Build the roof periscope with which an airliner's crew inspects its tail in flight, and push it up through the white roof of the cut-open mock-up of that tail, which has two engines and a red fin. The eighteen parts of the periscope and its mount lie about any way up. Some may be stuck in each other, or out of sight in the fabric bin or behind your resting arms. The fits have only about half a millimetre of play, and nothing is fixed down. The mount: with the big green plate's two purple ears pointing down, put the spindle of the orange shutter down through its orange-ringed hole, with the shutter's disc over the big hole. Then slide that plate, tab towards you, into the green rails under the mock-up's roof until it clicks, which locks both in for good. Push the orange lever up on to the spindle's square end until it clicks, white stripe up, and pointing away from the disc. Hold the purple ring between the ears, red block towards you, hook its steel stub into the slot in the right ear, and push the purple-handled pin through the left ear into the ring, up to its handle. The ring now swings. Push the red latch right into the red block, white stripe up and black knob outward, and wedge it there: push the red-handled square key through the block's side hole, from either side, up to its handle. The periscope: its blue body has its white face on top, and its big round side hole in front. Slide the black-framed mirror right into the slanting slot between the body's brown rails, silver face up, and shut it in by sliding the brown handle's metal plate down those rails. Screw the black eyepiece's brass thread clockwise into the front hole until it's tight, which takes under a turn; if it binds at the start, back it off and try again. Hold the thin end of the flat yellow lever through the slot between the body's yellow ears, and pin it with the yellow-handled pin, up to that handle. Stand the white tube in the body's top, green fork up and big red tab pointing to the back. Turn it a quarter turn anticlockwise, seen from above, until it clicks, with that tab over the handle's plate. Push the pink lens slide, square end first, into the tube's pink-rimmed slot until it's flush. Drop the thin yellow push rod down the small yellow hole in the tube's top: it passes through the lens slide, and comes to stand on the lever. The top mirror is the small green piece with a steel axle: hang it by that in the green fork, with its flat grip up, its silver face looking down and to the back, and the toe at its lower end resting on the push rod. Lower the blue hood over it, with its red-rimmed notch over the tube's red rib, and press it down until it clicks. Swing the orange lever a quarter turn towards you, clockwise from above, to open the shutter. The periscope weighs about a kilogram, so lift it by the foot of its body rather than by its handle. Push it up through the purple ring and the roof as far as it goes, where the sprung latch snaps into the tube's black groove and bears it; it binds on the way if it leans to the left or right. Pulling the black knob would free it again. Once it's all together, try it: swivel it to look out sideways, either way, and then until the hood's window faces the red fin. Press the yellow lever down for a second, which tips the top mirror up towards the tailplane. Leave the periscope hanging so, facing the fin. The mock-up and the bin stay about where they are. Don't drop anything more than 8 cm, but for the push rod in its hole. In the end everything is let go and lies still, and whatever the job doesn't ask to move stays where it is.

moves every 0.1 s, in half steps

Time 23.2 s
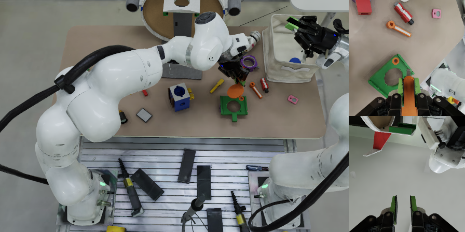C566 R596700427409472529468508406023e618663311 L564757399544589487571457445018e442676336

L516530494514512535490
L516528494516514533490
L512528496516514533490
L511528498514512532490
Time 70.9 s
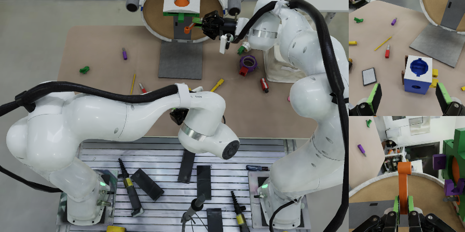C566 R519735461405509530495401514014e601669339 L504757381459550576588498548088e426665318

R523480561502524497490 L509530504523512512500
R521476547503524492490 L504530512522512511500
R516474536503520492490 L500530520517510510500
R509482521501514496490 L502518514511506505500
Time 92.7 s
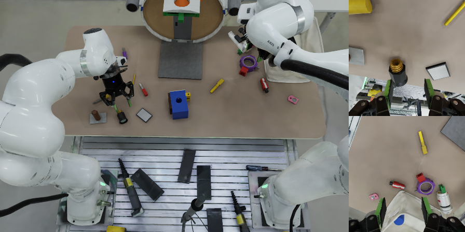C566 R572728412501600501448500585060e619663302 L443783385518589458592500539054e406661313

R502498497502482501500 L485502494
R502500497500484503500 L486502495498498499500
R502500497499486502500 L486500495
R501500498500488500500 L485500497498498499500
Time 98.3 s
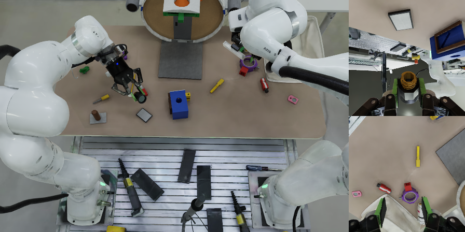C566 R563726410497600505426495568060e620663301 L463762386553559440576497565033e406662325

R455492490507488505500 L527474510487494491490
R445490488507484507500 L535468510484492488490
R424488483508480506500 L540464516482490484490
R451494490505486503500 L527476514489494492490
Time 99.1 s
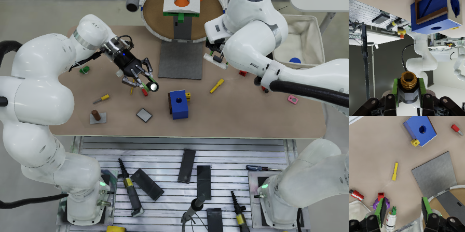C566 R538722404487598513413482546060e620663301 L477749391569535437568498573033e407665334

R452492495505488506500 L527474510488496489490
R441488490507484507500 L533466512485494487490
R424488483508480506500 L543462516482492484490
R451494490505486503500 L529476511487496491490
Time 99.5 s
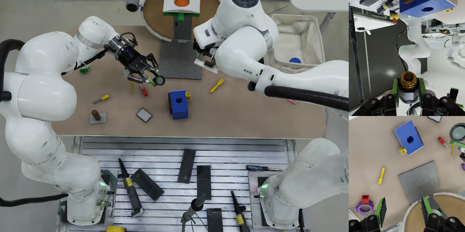C566 R526720402481597516409476534060e619663302 L484743393575523438564499577033e408666337

R450492494505486503500 L527474510488496489490
R443488491507482505500 L532464513486496485490
R427488485508482506500 L541462515484496484490
R449494493505488503500 L531476512488498489490
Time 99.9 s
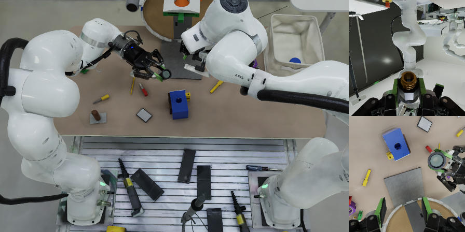C566 R515718399476595519407472523060e617662303 L489737395578511438562500579033e409667340

R461494497505490503500 L523478509490498490490
R462492495505488503500 L519478508490496490490
R460492491504490505500 L521480508491498491490
R469496495500492503500 L518486506495498494490
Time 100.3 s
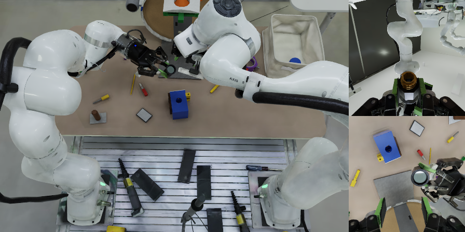C566 R507716398472594520406469514060e615662305 L494732397580501440560501580033e410668342

R477496498502494501500 L514488505495500494490
R480498498502494501500 L509490504493500495490
R482498497 L509492504495500497490
R485498497502496501500 L509492504497500498490
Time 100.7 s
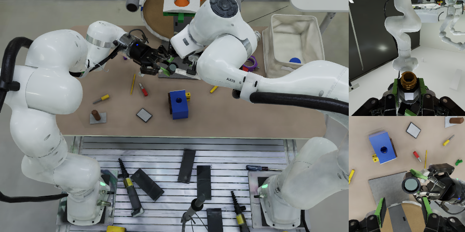C566 R504716397470593520406468511060e613662305 L496730398581497441559501581033e410668343

R482496497 L510492503497500498490
R482498497502496501500 L510492503495500497490
R487498501 L508494503
R493500500 L503498502
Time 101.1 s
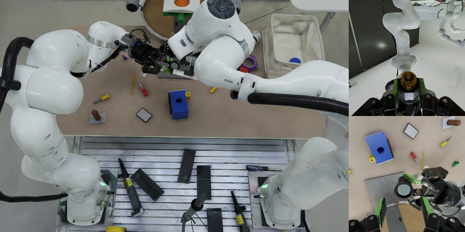C566 R501715397469593520406467508060e613662306 L498729398581494442559502581033e411668344

hold
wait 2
R493514503
R491526506500498500500
R490532507
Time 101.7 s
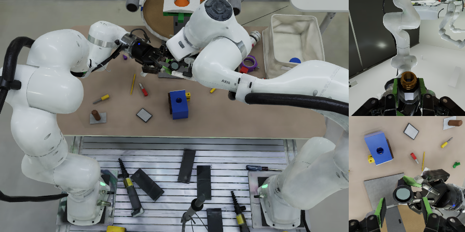C566 R500718397469593520406467508060e612662307 L498729398581494441559502581033e411669344

R495518504
R497510500
R496510502
R495516504502500501500
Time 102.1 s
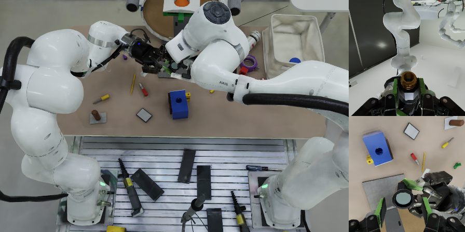C566 R499721398469593520406467508060e611662307 L498729398581494441559502581033e411669344

R495512504
R496512502
R496512502
R495514504
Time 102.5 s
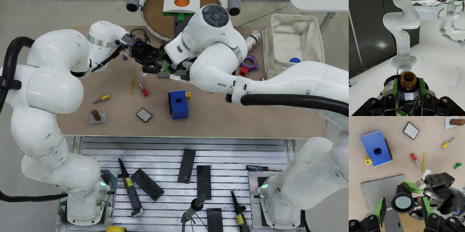C566 R498724399469593520406467507060e610662308 L498729398581494441559502581033e411669344

R496508502
hold
hold
hold
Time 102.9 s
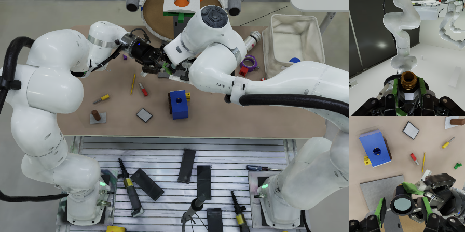C566 R498725399469593520406467507060e610662308 L498729398581494441559502581033e411669344

R503500500500500500460
R503500500500500500460
R503500500500500500460
R500500500500498500460
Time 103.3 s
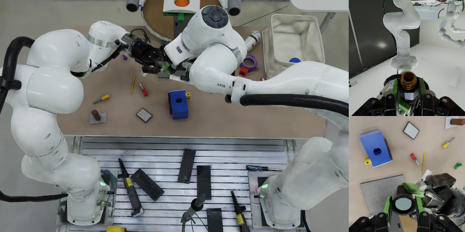C566 R498725399469593520406467507039e610662308 L498729398581494441559502581033e411669344

R500500500500498500461
R500500500500500500461
R500500500500500500461
hold
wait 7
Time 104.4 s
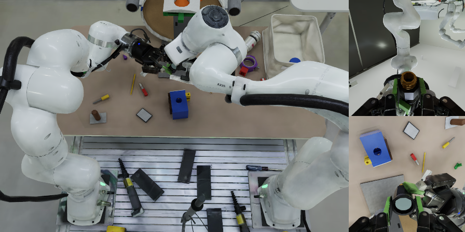C566 R498725399469593520406466507039e610662308 L498729398581494441559502581033e411669344

L500498500500500500516
L500498500500500500516
L500498500500500500516
L499500502500500500508
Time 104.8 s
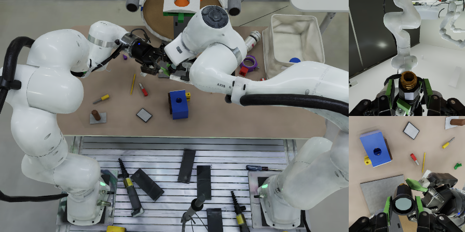C566 R498724399469593520406467507039e610662308 L498729398580494441559502581049e411669344

hold
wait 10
L477502515
L454504534
L444516524494498508460
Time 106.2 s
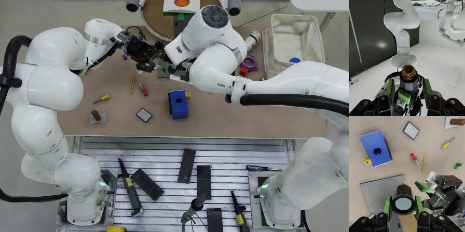C566 R498724399469593520406466507039e610662308 L493729401581494441559502581049e410669346

L454526502488496514460
L482534463482492522460
L497540446479490527466
L503524458488494516476
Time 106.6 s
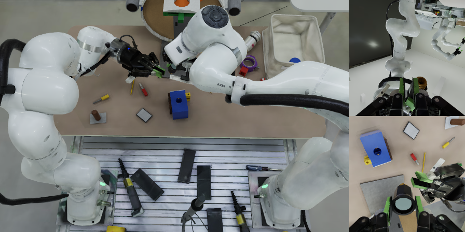C566 R498724399469593520406466507039e610662308 L487736397583499445554521581015e408667342

L505524462488494516486
L502534462480492525500
L502548442476488530500
L502542445479488529500
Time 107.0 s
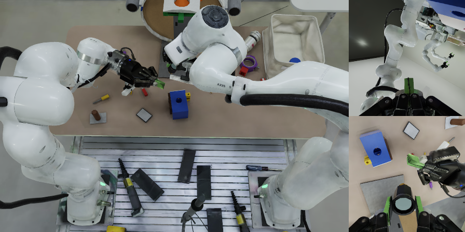C566 R498724399469593520406466507039e610662308 L487744387586507450543543579000e407664332

L503542458479486527500
L504544463477486528500
L504544463477486528500
L503542468479486527500
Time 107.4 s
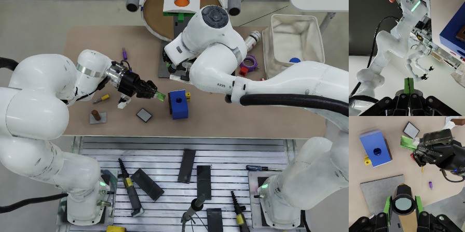C566 R498724399469593520406466507039e610662308 L488753380588517455525563574000e406662323

L504542473479486527500
L503546475477486528500
L503542478477484528500
L504542481479484527500
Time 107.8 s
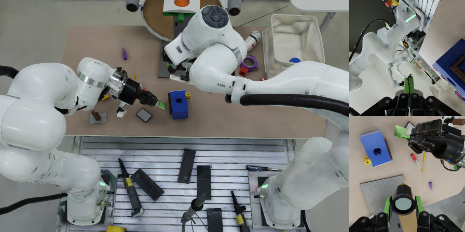C566 R498724399469593520406466507039e610662308 L488762375588527461504578563000e406661317

R498530496501492491490 L502540484483484524500
R495560494501484481490 L503536490484486523500
R493564495502486480490 L502526494487490518500
R497558498498484482490 L501530496486488517500
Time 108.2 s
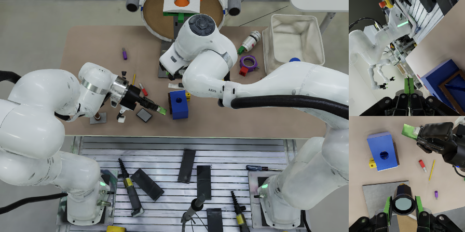C566 R498735397477596518403477498039e605662311 L488769373586536465487584553000e406661314

R509556491494478481490 L501536498483484520500
R507550493494484484490 L502532497488488516500
R503550495493484485490 L504530501488488516500
R508554489492478484490 L500534507485484521500
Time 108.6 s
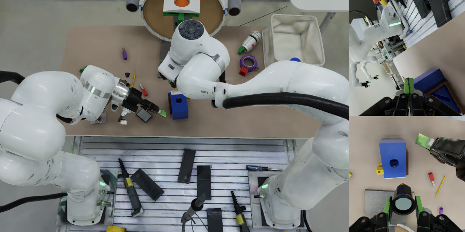C566 R499745396486598513402487487039e601663313 L488775373585542468474586543000e407661313

R509548491492482487490 L502530504489488519500
R505542493493484490490 L504526505490490515500
R506536487490484490490 L500524510490488515500
R508540489490486490490 L500528510491488513500
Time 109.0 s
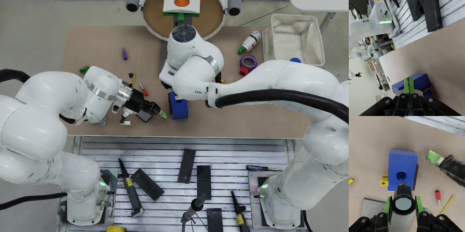C566 R501756393495600503404496474039e597663317 L488781375582550471458585531000e408661315

R502532497493488493490 L503520507493492510500
R503522495496492495490 L503518507493492510500
R500518497 L501518508493492510500
R500518500 L502516504496494509500
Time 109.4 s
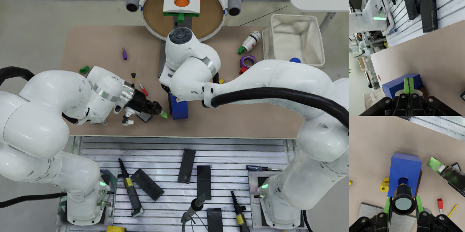C566 R502761392498600501405498470039e594664318 L489785376580554473451584525000e409662316

R500518500 L500514503496494509500
R500514500498498499490 L499512504494494508500
R500514500 L501512506495494507500
R500516500 L499514504495496507500
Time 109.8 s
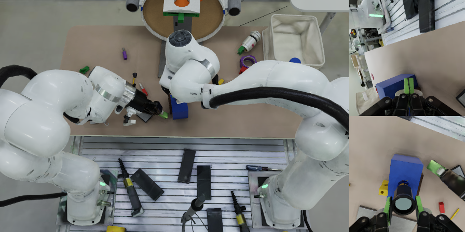C566 R502764392498600500405498469039e593664319 L489787377578557474446582520000e409662317

R500510500500498500490 L500510503498496506500
L500504500
hold
hold
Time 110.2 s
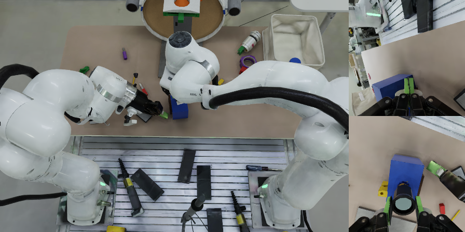C566 R502765392498600500405498469039e593664319 L489788377577558475445581519000e410662318

hold
hold
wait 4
R500504500 L506500502
R500508500 L513500502
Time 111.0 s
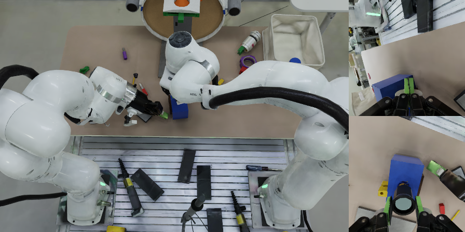C566 R502765392498600500405498469039e593664319 L489788377577559475445581519000e410662317

R500510500 L513500502
R499510502 L512502504
R499510502 L512502504
R499510502 L514502505
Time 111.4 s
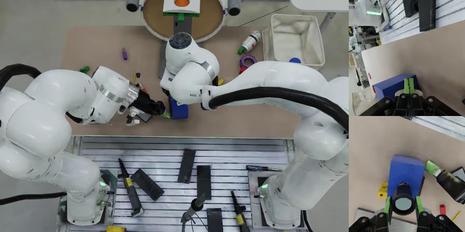C566 R502767392498600500405498469039e592665319 L492788377577559475444581519000e410662318

R499512502 L509502501
R500512500
R500510500
R500510500
R500500500
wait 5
R500500500500540500490
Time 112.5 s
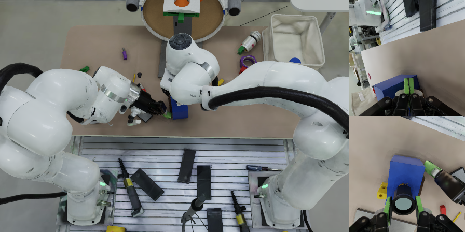C566 R502767392498600500403498474039e592665320 L492788378577559475444581518000e411662319

R500504500498578499490
R500508500498590499490
R500510500498592499490
R500514500498592499490
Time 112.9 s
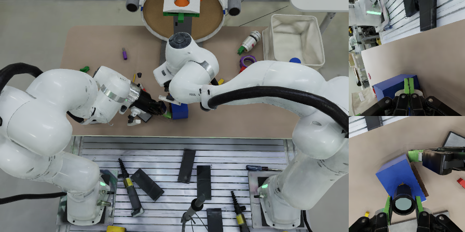C566 R502767392498600500408498539039e592665320 L492788378577559475444581519000e411662319

R498516499500590497490
R498518499500590497490
R498516499498590499490
R498516499498590499490
